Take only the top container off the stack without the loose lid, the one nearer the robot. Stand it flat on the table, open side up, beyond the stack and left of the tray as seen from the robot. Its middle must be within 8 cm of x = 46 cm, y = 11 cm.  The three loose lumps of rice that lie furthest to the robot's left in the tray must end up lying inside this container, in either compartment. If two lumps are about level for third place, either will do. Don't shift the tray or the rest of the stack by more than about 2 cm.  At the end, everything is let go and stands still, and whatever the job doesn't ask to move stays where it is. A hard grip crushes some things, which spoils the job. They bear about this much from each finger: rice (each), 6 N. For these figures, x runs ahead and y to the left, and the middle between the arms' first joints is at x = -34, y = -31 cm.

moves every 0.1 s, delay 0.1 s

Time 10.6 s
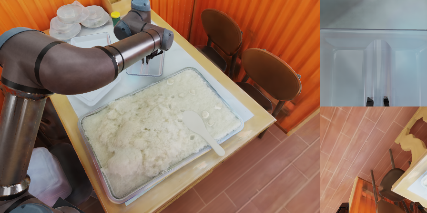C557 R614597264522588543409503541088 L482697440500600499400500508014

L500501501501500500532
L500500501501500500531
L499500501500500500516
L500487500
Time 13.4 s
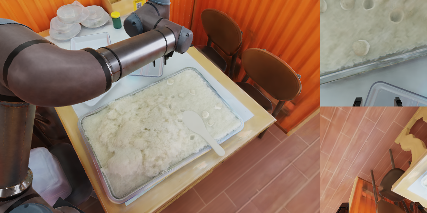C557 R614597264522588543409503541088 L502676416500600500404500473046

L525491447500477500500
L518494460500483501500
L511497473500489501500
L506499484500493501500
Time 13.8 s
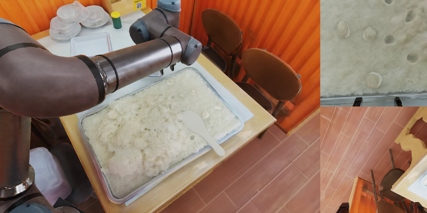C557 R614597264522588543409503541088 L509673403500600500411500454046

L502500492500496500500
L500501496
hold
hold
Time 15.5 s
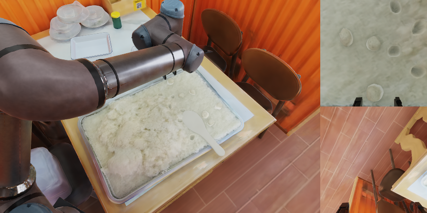C557 R614597264522588543409503541088 L511676400500600500413500450046

L505521497
L504522498
L502522499
L501520499
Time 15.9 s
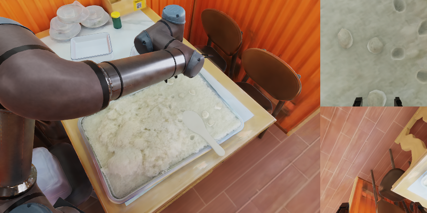C557 R614597264522588543409503541088 L513681399500600500413500450046

L501517499
L500513499
L500510499
L500508499
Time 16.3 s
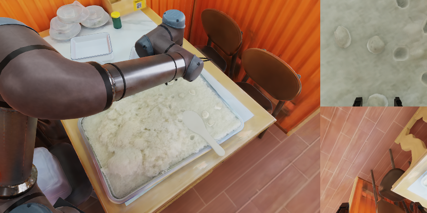C557 R614597264522588543409503541088 L513685399500600500413500450046

L500506500
L500505500500500501483
L500504500500500501482
L500503500500500501482
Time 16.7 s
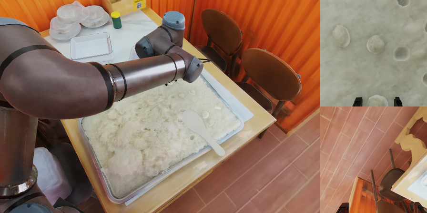C557 R614597264522588543409503541088 L513686399500600500413500450046

L500503500
L500502500500500500488
hold
L500491500
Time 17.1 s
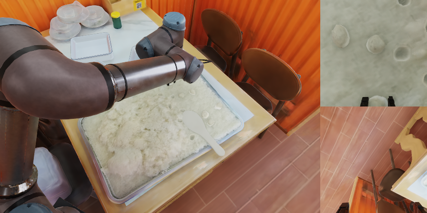C557 R614597264522588543409503541088 L513686399500600500413500450029

L500480500
L494465509
L488452518
L488458518
L490469515
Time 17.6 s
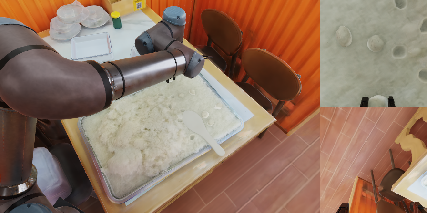C557 R614597264522588543409503541088 L512681400500600500413500450029

L494480509
L496489505
L498493503
L499495502
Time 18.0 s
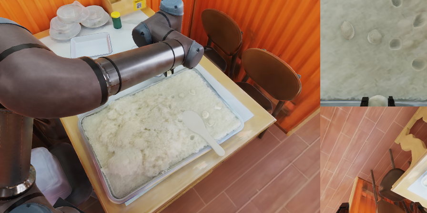C557 R614597264522588543409503541088 L510675403500600500413500450029

L499496501
L500497500
hold
hold
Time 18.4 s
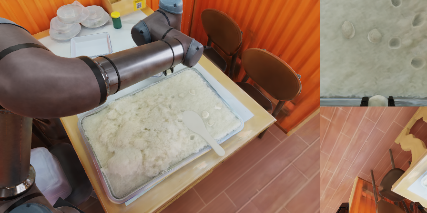C557 R614597264522588543409503541088 L510674403500600500413500450029

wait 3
L500502504500498500500
L499504514500492500500
L496508531500483500500
L493513549500472500500
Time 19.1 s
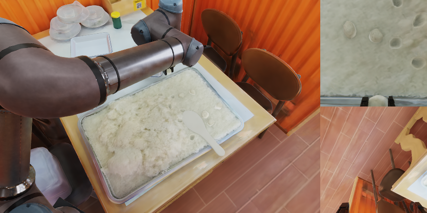C557 R614597264522588543409503541088 L510674404500600500415500448029

L488518566500462501500
L482523579499454500500
L475527587499449500500
L469530589499447500500
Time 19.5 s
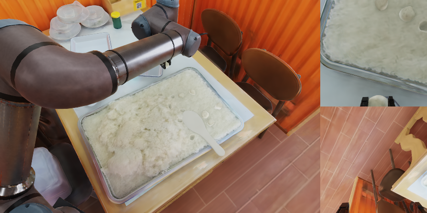C557 R614597264522588543409503541088 L507677418500600500433500426029

L465532585500447500500
L464532577500451500500
L466529565500458500500
L473524548500468501500
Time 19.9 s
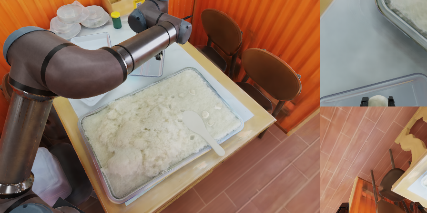C557 R614597264522588543409503541088 L499684438500600500470500405029

L481517532500479501500
L488511518500488501500
L493506510500494500500
L496504505499497500500
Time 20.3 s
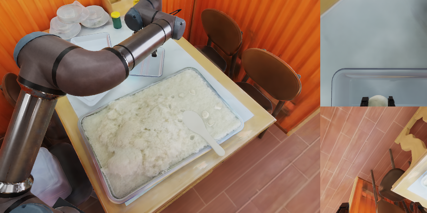C557 R614597264522588543409503541088 L494688447500600500491500400029

L497503502
L498502501
L499502500
hold
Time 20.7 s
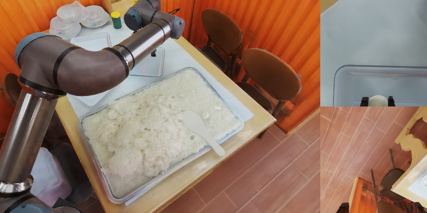C557 R614597264522588543409503541088 L493689448500600500493500400029

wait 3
L501504500
L502509500
L502513500
L502517500
L502519500
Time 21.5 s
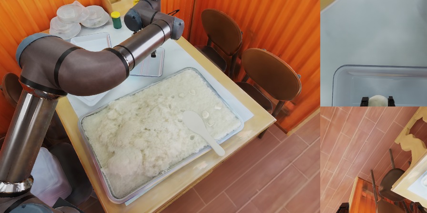C557 R614597264522588543409503541088 L493691448500600499493499400029

L502519499
L501519499
L501518499
L501515499
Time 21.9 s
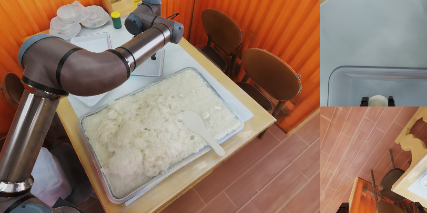C557 R614597264522588543409503541088 L493695448500600499493499400029

L501512499
L501508499501500500516
L502505499501500500516
L502503499500500500516
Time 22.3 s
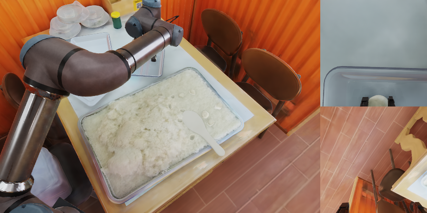C557 R614597264522588543409503541088 L493698448500600500493500400029

L502502500500500500516
L501487500500500500510
L501474500
L504454492
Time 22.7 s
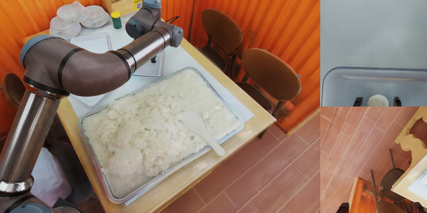C557 R614597264522588543409503541088 L493698448500600500493500400045

L507435485
L507443486
L506458489
L504474493
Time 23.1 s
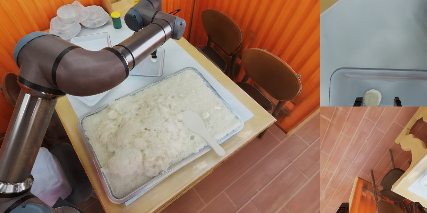C557 R614597264522588543409503541088 L494687446500600499493499400045

L502485497
L501491499
L501494499
L501496500
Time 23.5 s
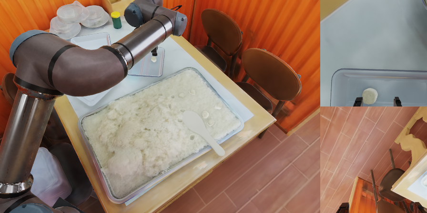C557 R614597264522588543409503541088 L495683445500600499493499400045

L500497500
hold
hold
hold
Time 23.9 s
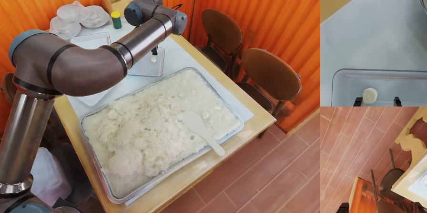C557 R614597264522588543409503541088 L495681445500600500493500400045

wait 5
L505500494500501500500
L519496476500503500500
L537491449500507500500
L556485418500511500500
L566482389500514500500
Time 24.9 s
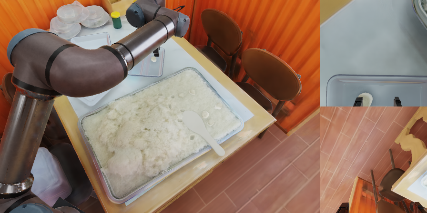C557 R614597264522588543409503541088 L499681440500600500490500400045

L553486406500512500500
L550486390500514500500
L543489382500514500500
L532492404500511500500
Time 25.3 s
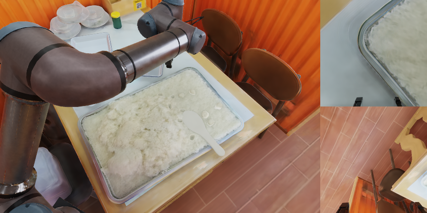C557 R614597264522588543409503541088 L514677416500600500479500402045

L526494400500512500500
L518496408500511500500
L512497422500509500500
L507498444500506500500
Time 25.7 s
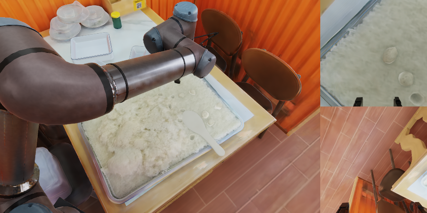C557 R614597264522588543409503541088 L522675392500600500470500405045

L503499465500504500500
L502500481
L501500491
L501500495
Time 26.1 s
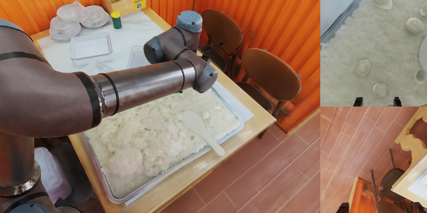C557 R614597264522588543409503541088 L523675382500600500466500406045

L500500497
L500500498
hold
hold
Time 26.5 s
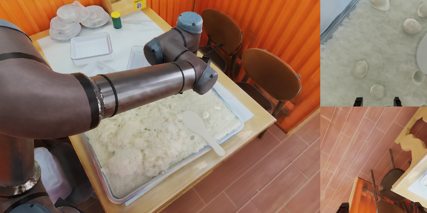C557 R614597264522588543409503541088 L523675381500600500465500406045

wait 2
L502504500
L503509500
L504514499
L505518498
L505520498
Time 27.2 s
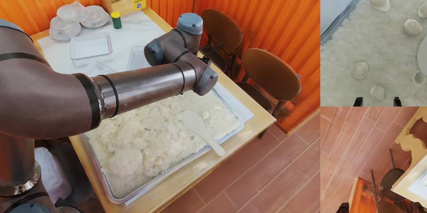C557 R614597264522588543409503541088 L524676381500600500465500406045

L504521498
L503522498
L502522499
L501520499
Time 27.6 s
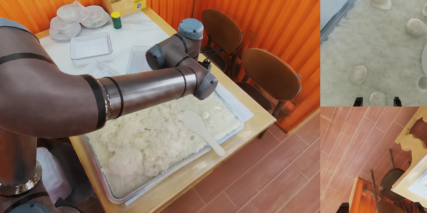C557 R614597264522588543409503541088 L525681380500600500465500406045

L500518499
L500514499
L500511500
L500508500
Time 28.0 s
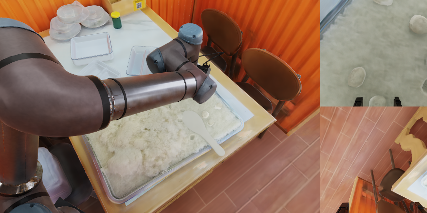C557 R614597264522588543409503541088 L525685380500600500465500406045

L500506500
L499505500500500501480
L499504500500500501480
L499503500500500501480
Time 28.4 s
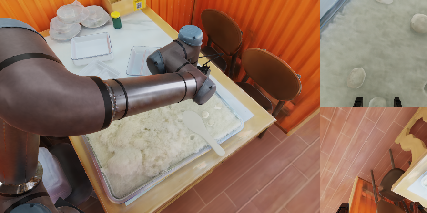C557 R614597264522588543409503541088 L525686380500600500465500406045

hold
L500501500500500500486
hold
L500489500
